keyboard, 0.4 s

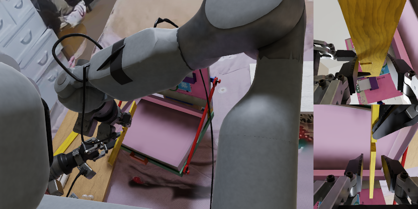R -235 589 463, -2 91 41, -93 -17 32, 28. L -258 607 427, 90 3 43, -12 98 18, 37. Camera 860, -16 74 66, 98 22 0

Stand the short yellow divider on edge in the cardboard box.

R> a1 f4 w2 x28 L> x37
